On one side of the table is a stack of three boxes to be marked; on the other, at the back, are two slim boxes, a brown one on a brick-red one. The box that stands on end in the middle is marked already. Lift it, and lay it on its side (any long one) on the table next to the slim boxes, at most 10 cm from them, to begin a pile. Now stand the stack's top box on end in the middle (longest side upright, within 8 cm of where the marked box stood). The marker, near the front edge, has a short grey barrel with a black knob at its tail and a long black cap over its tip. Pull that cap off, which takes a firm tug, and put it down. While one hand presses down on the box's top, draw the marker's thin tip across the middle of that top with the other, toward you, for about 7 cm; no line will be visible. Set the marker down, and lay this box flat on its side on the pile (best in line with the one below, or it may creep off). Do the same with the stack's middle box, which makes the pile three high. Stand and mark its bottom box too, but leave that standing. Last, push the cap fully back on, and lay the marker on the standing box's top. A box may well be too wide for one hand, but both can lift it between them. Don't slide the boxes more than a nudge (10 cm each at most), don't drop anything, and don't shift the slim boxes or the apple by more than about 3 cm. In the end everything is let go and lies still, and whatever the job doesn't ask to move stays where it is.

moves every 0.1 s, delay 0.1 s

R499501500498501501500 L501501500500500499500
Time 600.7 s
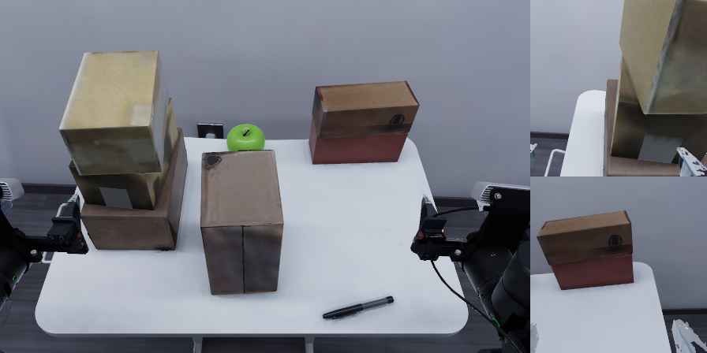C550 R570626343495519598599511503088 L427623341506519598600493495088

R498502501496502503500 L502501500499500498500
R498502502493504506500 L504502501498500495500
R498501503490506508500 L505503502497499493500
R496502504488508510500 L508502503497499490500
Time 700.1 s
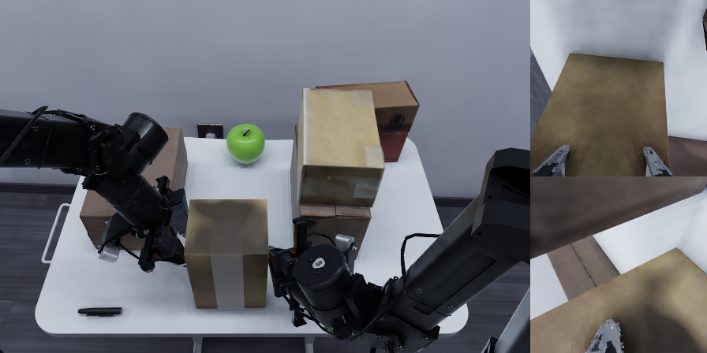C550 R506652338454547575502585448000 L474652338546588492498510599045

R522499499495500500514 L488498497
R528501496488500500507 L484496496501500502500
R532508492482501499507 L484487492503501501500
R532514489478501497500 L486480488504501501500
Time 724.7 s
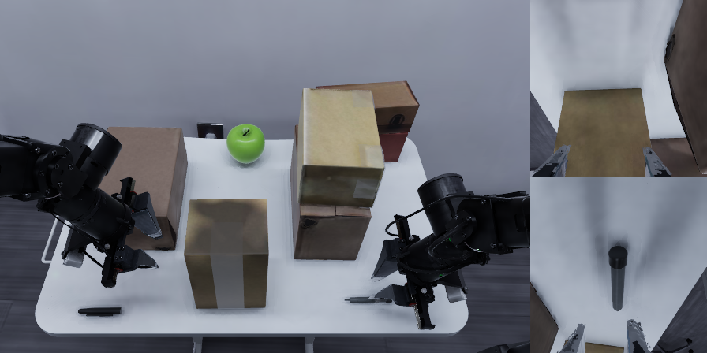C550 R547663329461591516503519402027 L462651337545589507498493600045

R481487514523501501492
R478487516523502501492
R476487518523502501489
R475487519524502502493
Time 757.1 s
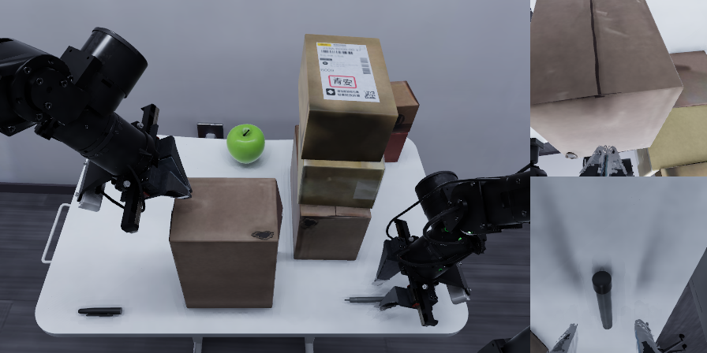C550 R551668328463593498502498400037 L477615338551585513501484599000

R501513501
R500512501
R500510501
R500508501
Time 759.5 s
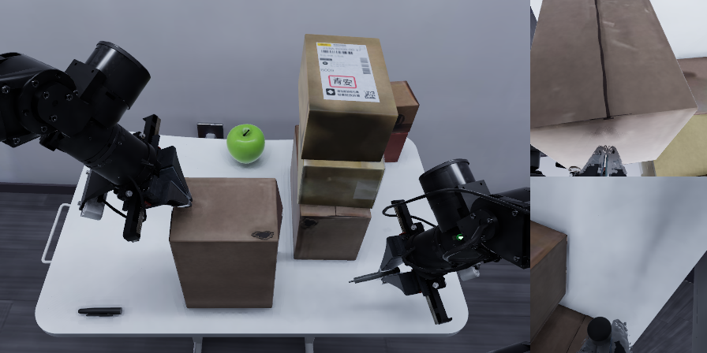C550 R547649328470592526527534410009 L477619337551585512501485599000

R491464508517489492492 L501504503
R495477506511493494492 L501503502
R494477506510494495492 L501502502
R490471507512493494492 L501503502
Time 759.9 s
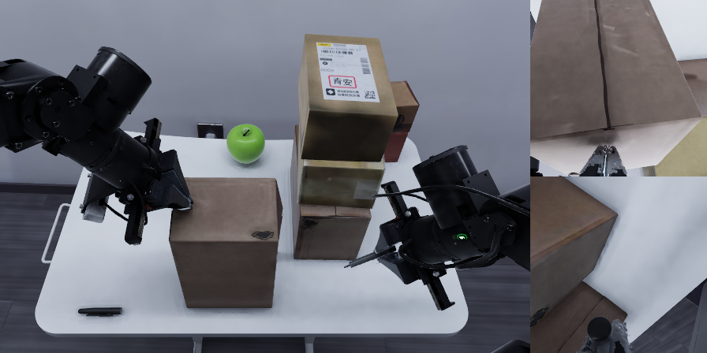C550 R544639330472589536539545420009 L477621337551585512501485599000

R490470508512493495492 L501503502
R490471509512494494492 L501503502
R487469509513493493492 L501503502
R487469510513494495492 L501504502
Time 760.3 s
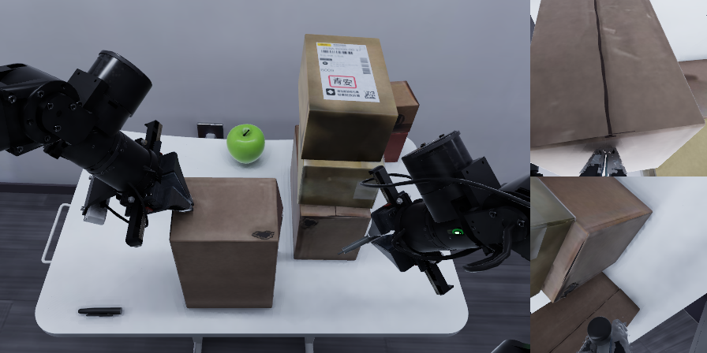C550 R538628332472584547551554433009 L478622337551585512501485599000

R486470511513494494492 L500504502500499501500
R483468512513493493492 L499504502
R484470512513494494492 L498505502
R483472512514494494492 L497506502
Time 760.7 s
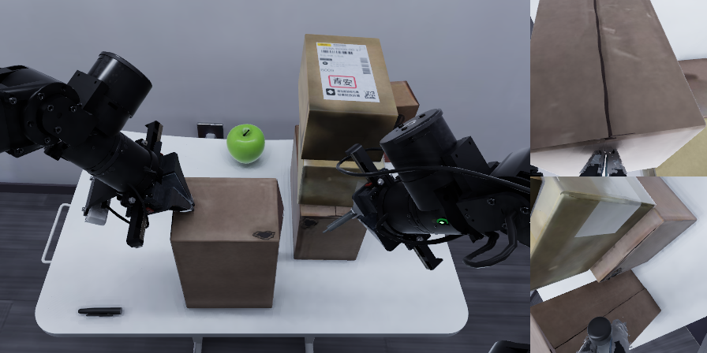C550 R531617335472578556560560447009 L478622337552585512501485599000

R480471514515493493492 L496506502500499503500
R482474513514494495492 L497506501500499503500
R480475514515494495492 L496507501499499503500
R476474515517492493492 L495508501499498504500
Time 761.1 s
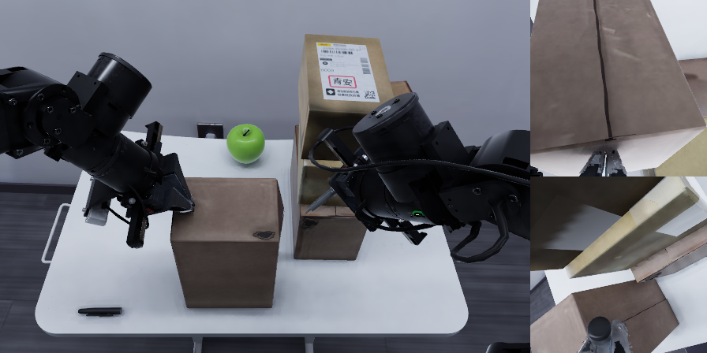C550 R523610339472570565571561465009 L478622337552585513501485599000

R482478513513494496492 L495508501499499504500
R481479513514494495492 L494509501499499504500
R475478514517492493492 L493510501499498505500
R468477516520490492492 L493510500499498505500
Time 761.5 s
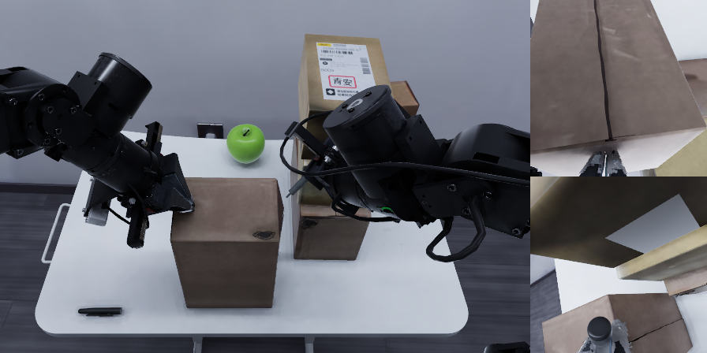C550 R515605342469563572578559481009 L478622337552585513501485599000

R468478517520490493492 L492511500499498506500
R469481516520490493492 L492512501499498506500
R471483514519491494492 L491512501499498506500
R479487510514494495492 L491512501499498506500
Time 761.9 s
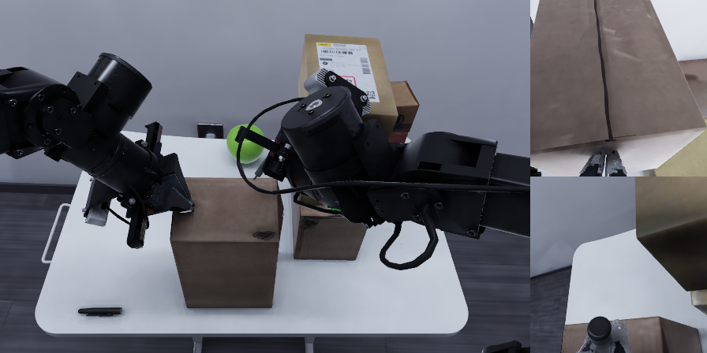C550 R502601347463548579585552508009 L478622337552585513501485599000

R484492508511496496492 L491512501499498506500
R486495507510497497492 L491512500499498506500
R487496506510497498492 L491513500499498507500
R489495505509497499492 L491513500499498507500
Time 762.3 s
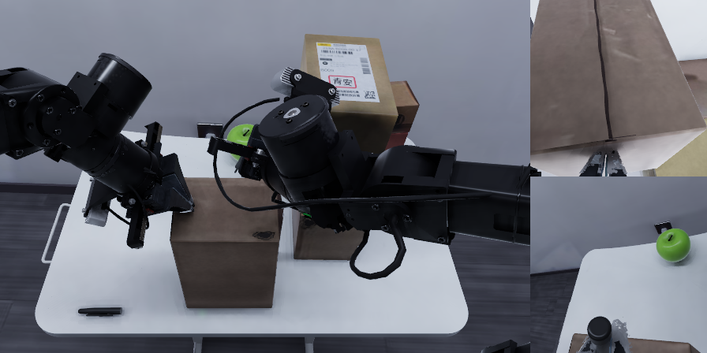C550 R497602348461543581587547517009 L478622337552585513501485599000

R493493504507499500492 L490513501499498507500
R497495503504500501492 L490513501499498507500
R499498502 L490513501498498507500
R500501502 L490513501498498507500
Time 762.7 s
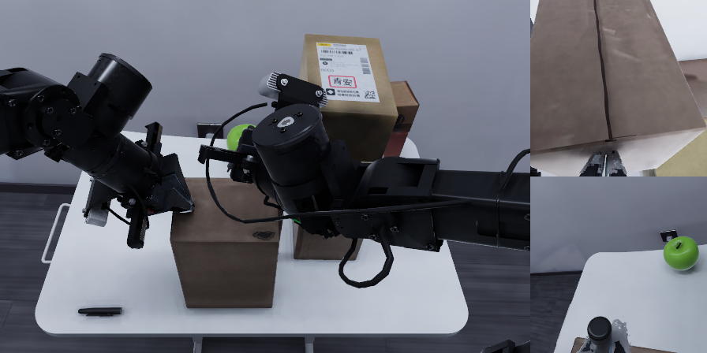C550 R495603349460541582587545521009 L478622337552585513501485599000

R500502502 L490514500498498507500
R500500502 L490514500499498507500
R499496502502501502492 L490514500499498507500
R499494502502501502492 L490513500499498507500
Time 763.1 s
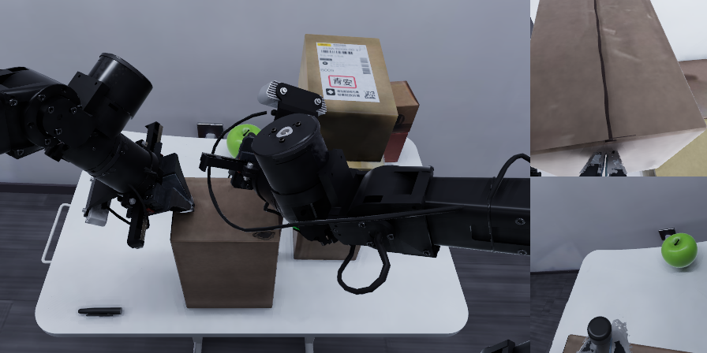C550 R495606349460541582587545521009 L478622337552585513501485599000

R500494502 L490513500498498507500
R500494502 L490514500498498507500
R500494502 L490514500498498507500
R500493502 L490513500499498507500
R500494502 L490514500499498507500
R500494502 L490514500498498507500
R500494502 L490513500498498507500
R500494502 L490513500498498507500
R500494502 L490514500498498507500
R501495501 L490514500499498507500
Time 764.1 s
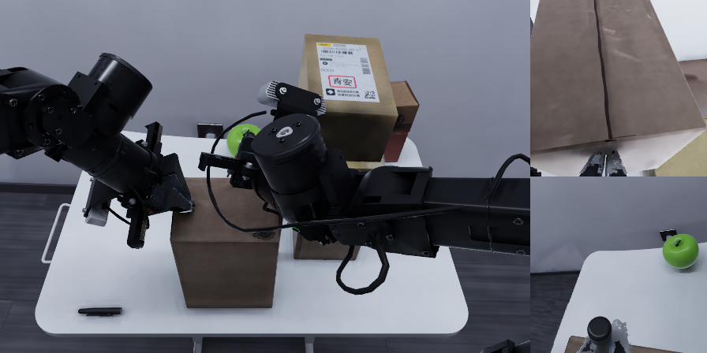C550 R495605349460540582587545521009 L478622337551585513501485599000

R501496501 L490514500498498507500
R500497501 L490514500498498507500
R500497500 L490514500498498507500
R500497500 L490514500498498507500
R500497500 L490513500498498507500
R500497500 L490514500498498507500
R500497500 L490514500498498507500
R500497500 L490513500499498507500
R500498500 L490514500499498507500
L490514500498498507500
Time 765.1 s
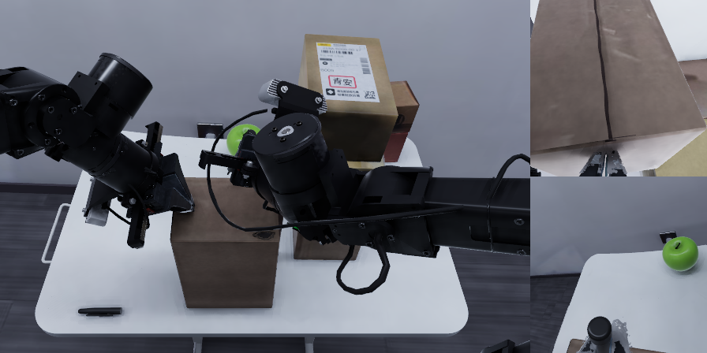C550 R495604349460539583587545520009 L478622337551585513501485599000

L490514500498498507500
L490513500498498507500
R499505501 L490513500498498507500
R499511501 L490514500498498507500
R499520500 L490514500499498507500
R499524500499499498492 L490513500499498507500
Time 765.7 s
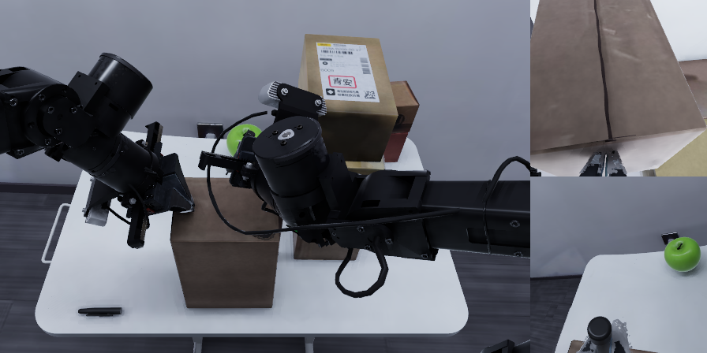C550 R495607349460538583586546521009 L478622337551585513501485599000

R500521499499499498492 L490513500499498507500
R500518498498498497492 L490514500498498507500
R499515498498498498492 L490514500498498507500
R499516497497498497492 L490514500498498507500
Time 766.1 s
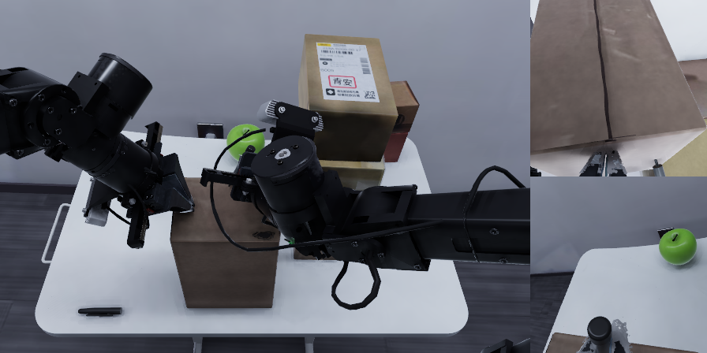C550 R495612349460539583587545521009 L478622337551585513501485599000

R500515497497498497492 L490513500498498507500
R500515496497498496492 L490513500498498507500
R500515491497498496492 L490514500498498507500
R500515485497497496492 L490514499498498507500
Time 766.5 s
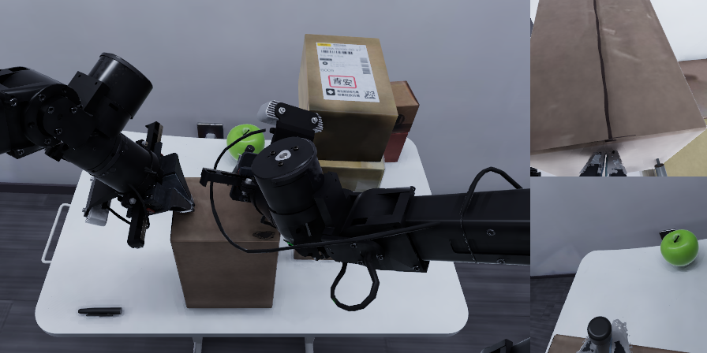C550 R495612348460538584586546521009 L478622337551585513501485599000

R499515478496497496492 L490513500499498507500
R499515474496497496492 L490514500499498507500
R500515472496497496492 L490514500499498507500
R501515474496497496492 L490514500498498507500
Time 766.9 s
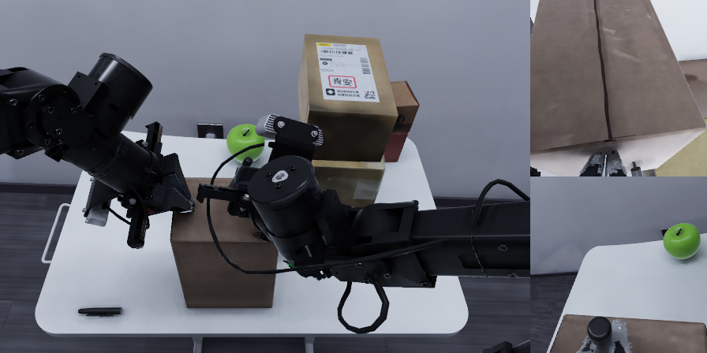C550 R494612341459537583586546522009 L478622337552585513501485599000

R501514482496498495492 L490513500498498507500
R501514485496498495492 L490514500498498507500
R501514484496497495492 L490514500498498507500
R501514484497497496492 L490513500498498507500
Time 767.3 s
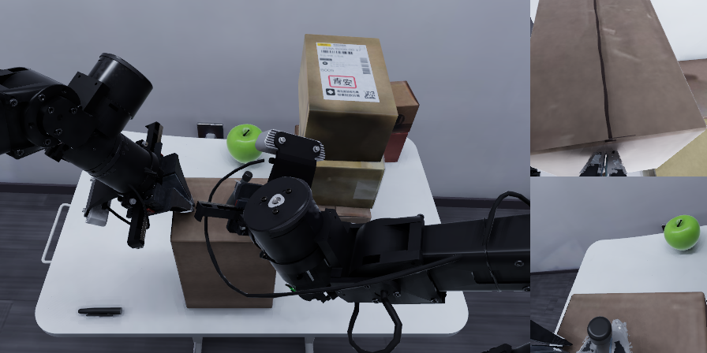C550 R494612336459538583586546522009 L478622337552585513501485599000

R501514486497497496492 L490513500498498507500
R501514490497498496492 L490514500498498507500
R501514490497498495492 L490514500499498507500
R501513489497497495492 L490513500499498507500
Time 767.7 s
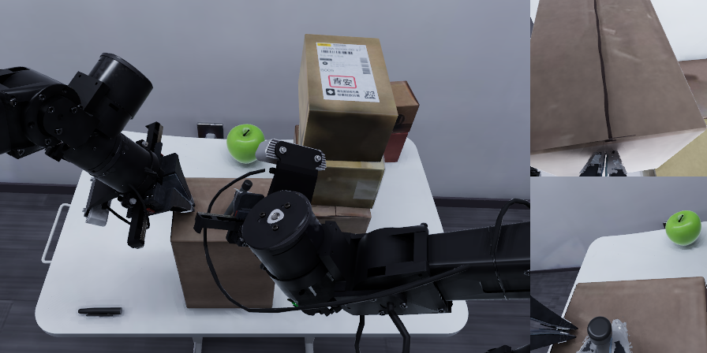C550 R494612334459538583586547522009 L478622337551585513501485599000

R501513488497497495492 L490513500499498507500
R501514488497497496492 L490514500498498507500
R501514491497498496492 L489514500498498507500
R501513494497498495492 L490513500498498507500
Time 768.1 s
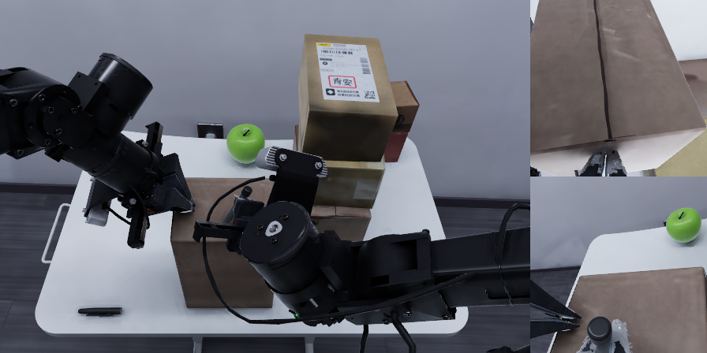C550 R494612331458538583586547522009 L478622337552585513501485599000

R501513495497497495492 L490513500498498507500
R501513495497497495492 L490514500498498507500
R500513495497497495492 L490513500499498507500
R500513496497497495492 L490513500499498507500
R500513496497497495492 L490514500498498507500
R501513496497497495492 L490514500498498507500
R501513496497497495492 L490514500499498507500
R500513495497497495492 L490513500499498507500
R500513496497497495492 L490513500498498507500
R501513496497497495492 L490514500498498507500
R500513496497497495492 L490514500498498507500
R500513496497497495492 L490514500498498507500
R501513496497497495492 L490513500498498507500
R501513495497497495492 L490513500499498507500
R500513495497497495492 L490514500499498507500
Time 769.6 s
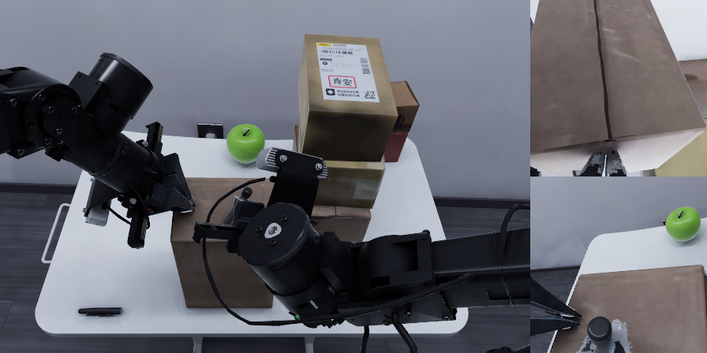C550 R494612331458538582586546522009 L478622337551585513501485599000

R500513496497497495492 L490513500499498507500
R501513496497497496492 L489513500498498507500
R500513495497497496492 L489514500498498507500
R500513496497497495492 L490514500498498507500
R500513496497497495492 L490513500498498507500
R500513496497497495492 L490513500498498507500
R500513496497497495492 L490514500498498507500
R500513496497497495492 L490514500498498507500
R501513496498498496492 L490513500499498507500
R501512496498498496492 L490513500499498507500
R502507498499499497492 L491511500499498506500
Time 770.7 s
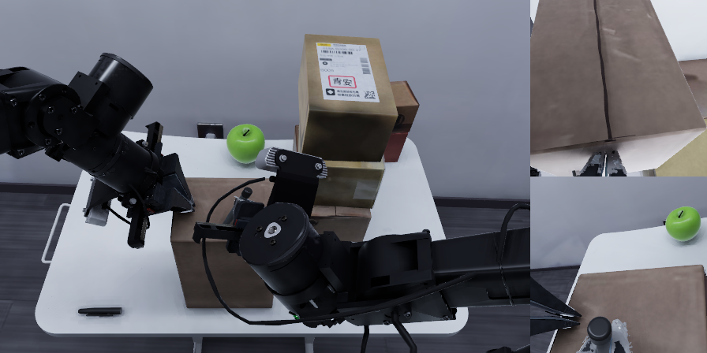C550 R494612331458538583586546522009 L478622337551585513501485599000

R503503500500501498492 L493510501499498505500
R503493501500501499492 L495507501499499503500
R503483501500502499492 L497504501500499502500
R503480502497504503492 L499499501500500501500
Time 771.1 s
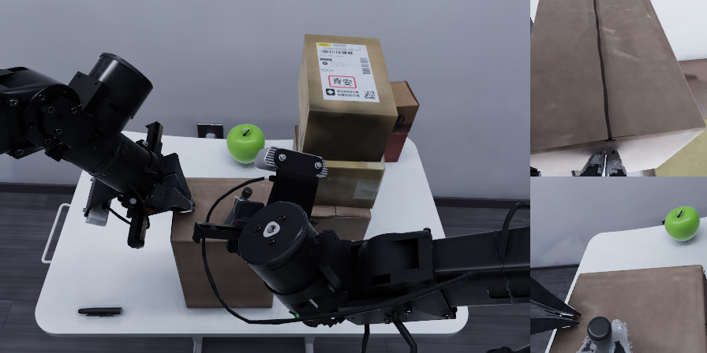C550 R495611331459540582587544522009 L478622337552585513501485599000

R502480503494507507492 L500494501
R503487504489511509492 L499488501
R503494504486513510492 L500484502
R505499503485513510492 L493486500499500500514
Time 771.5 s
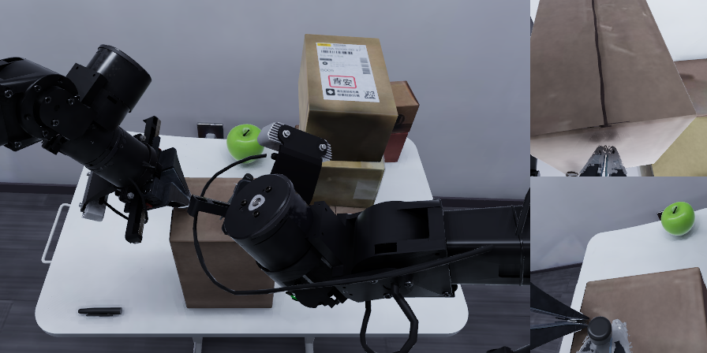C550 R495606331465549579584553504009 L477618337550585513500485599002

R506500503484514510492 L485490497498500501506
R505499503484514510492 L476498494497500501506
R505500503484514510492 L473504492497501501500
R505500503484514509492 L472514491497502502509
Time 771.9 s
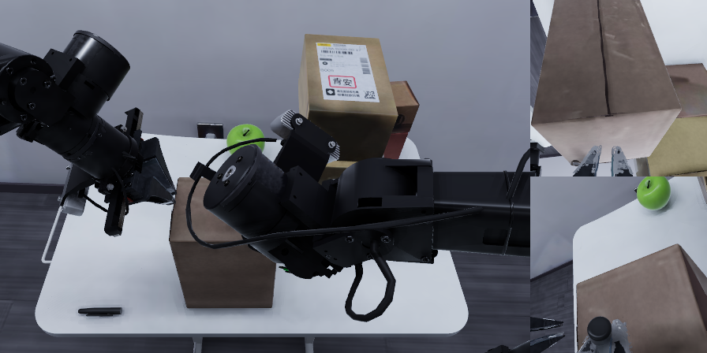C550 R496606332472563572578559479009 L468618335548587511499488599010

R505500503484514509492 L474519490497502502507
R505501502484513509492 L477522491497502502509
R504501502484513509492 L479523491498501502506
R503501502484513509492 L481524492498501502508
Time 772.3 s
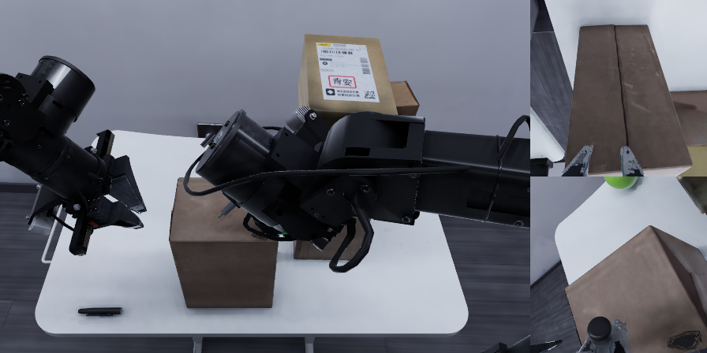C550 R497607333476576561567558454009 L458627331545589507499493600021

R503501503484513509492 L483525494499501501506
R503501503484513509492 L483526495500502501509
R502500502485513509492 L484526494500502500506
R502501502485513508492 L484526495499502500508
